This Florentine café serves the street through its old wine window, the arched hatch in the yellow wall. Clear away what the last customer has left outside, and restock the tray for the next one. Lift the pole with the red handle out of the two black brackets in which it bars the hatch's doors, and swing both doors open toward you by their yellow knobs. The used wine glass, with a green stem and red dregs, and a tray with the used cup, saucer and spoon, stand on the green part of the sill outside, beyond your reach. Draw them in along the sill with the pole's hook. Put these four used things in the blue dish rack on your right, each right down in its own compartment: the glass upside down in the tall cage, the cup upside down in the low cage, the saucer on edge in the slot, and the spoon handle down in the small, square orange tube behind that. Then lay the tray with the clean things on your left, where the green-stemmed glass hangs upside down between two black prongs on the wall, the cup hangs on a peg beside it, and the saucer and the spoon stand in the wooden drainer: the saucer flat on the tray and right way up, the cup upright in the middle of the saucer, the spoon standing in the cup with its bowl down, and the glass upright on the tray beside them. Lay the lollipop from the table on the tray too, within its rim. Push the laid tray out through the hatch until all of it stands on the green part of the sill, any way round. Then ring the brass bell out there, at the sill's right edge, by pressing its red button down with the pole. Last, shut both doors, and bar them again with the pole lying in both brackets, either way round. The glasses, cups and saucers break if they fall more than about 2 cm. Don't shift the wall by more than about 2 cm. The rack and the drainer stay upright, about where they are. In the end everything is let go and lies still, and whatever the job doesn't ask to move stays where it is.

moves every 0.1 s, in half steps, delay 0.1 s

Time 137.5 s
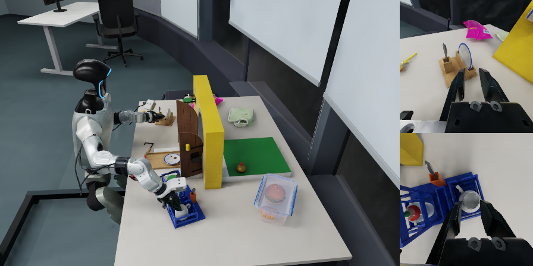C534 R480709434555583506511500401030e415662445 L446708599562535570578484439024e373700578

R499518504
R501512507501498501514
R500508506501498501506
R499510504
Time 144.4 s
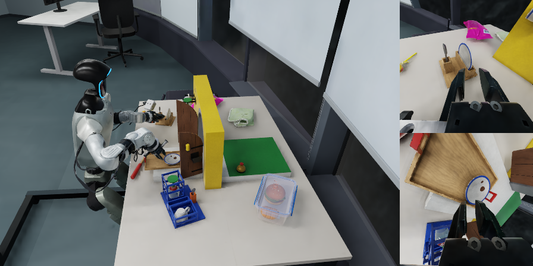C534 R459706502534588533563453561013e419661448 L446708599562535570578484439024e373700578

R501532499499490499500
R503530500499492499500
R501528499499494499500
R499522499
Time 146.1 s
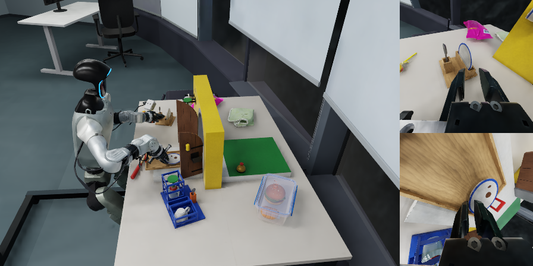C534 R462713504534588534559452565009e421665450 L446708599562535570578484439024e373700578

hold
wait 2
R499494499
R499486499
R499480499
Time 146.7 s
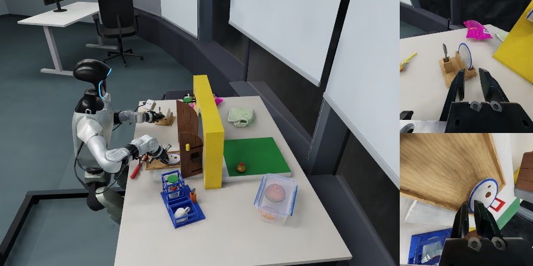C534 R462713504533588534559452565009e420665450 L446708599562535570578484439024e373700578

R501476501
R503480503
R503486503
R503492503
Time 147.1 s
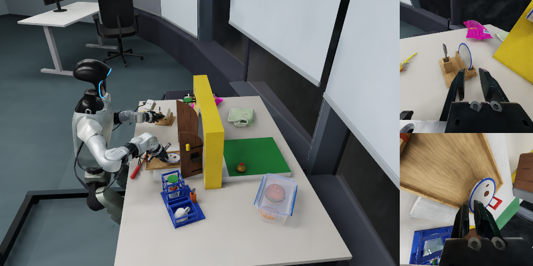C534 R461711504533588534559453565008e420664450 L446708599562535570578484439024e373700578

R503492503
R504494501
R504494501
R503494503
R503496500
hold
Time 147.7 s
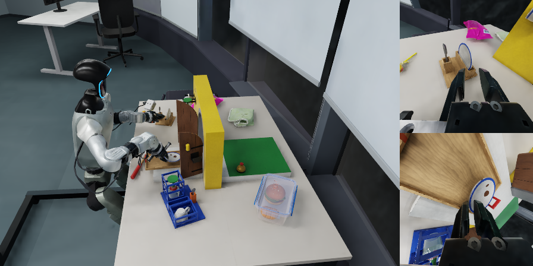C534 R462710504533588534559452565008e420664449 L446708599562535570578484439024e373700578

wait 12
R496504507506500494493
R492506514513500490493
R487510516515498490493
R490508516514498489493
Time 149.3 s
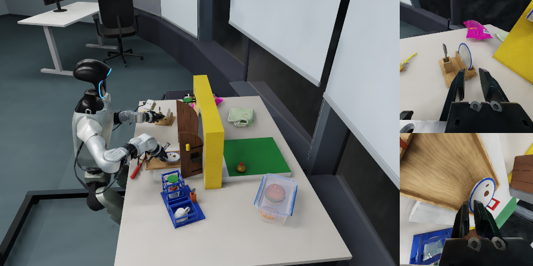C534 R460711505535585540558447562008e419665449 L446708599562535570578484439024e373700578

R496510510508498491493
R497512506504498493493
R500510503
R497508503
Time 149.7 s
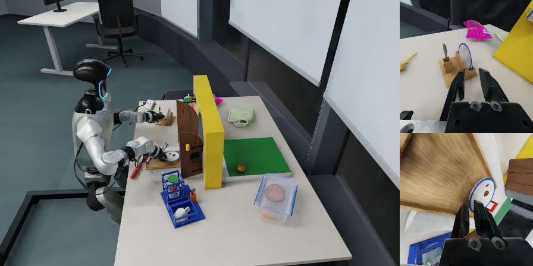C534 R460712506539581543556442560008e418666448 L446708599562535570578484439024e373700578

R497506503500498500514
R496504504499498501506
R494506503
R496506501
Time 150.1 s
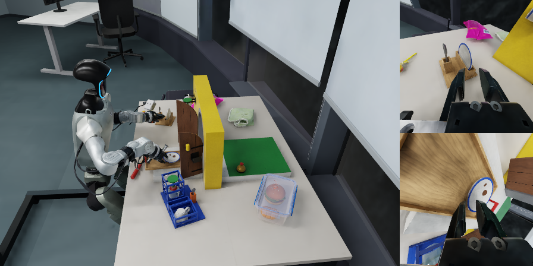C534 R460712506539581543556442560013e418666448 L446708599562535570578484439024e373700578

R497504500
R496502501
hold
R499500501507502493500
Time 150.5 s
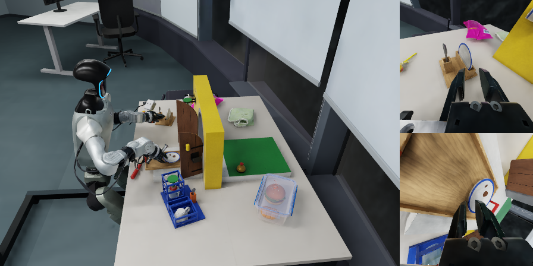C534 R460713506539582543555442560013e417667448 L446708599562535570578484439024e373700578

R497500503514506486500
R499496501517508480500
R501494501517510477500
R501494501517508477500
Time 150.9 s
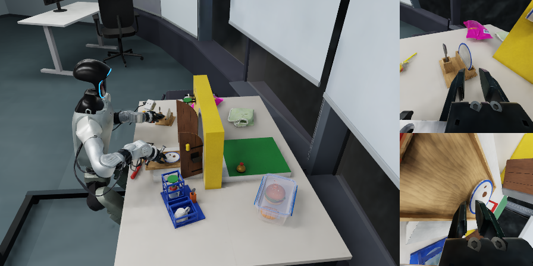C534 R459713507547574548552433552013e414668446 L446708599562535570578484439024e373700578

R501494501518508476500
R503496503511506486500
R504496501506502491500
R503496503500500497487
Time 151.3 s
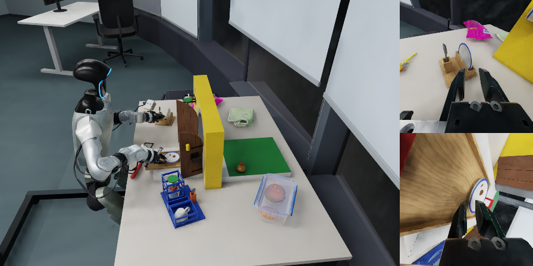C534 R460713507556566551548425545013e412670445 L446708599562535570578484439024e373700578

R501498501501500499487
R500498500500500500495
R499498501500500500495
R499500501500500500495
hold
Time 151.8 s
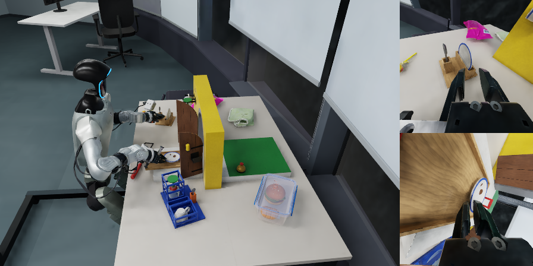C534 R460713507556565551547424545006e412670445 L446708599562535570578484439024e373700578

hold
R499490501
R500480503
R501470501
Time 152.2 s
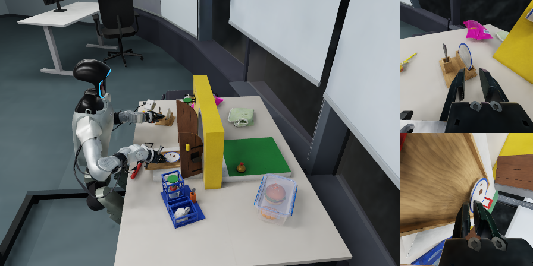C534 R459712508556566551547424546006e412670445 L446708599562535570578484439024e373700578

R504466499
R503478497
R501488499
R503496497
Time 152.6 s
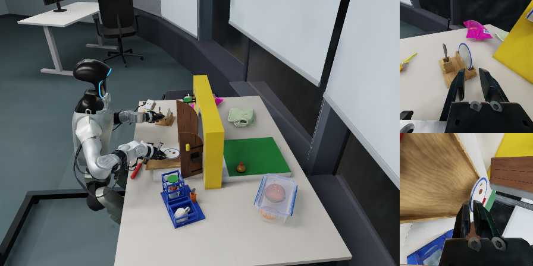C534 R459708508556565551547424545006e412668445 L446708599562535570578484439024e373700578

R503498497
R503498497
R503498497
R503498497
hold
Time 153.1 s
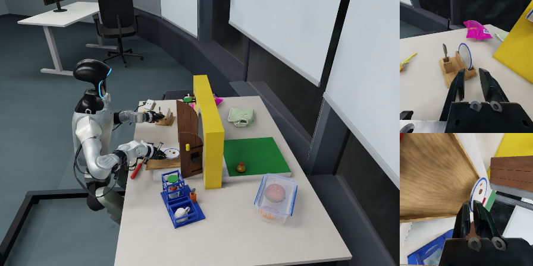C534 R460708508556565551547424545006e412668445 L446708599562535570578484439024e373700578

hold
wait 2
L510504510496508499500
L516508518491514497500
L519510524489516497500
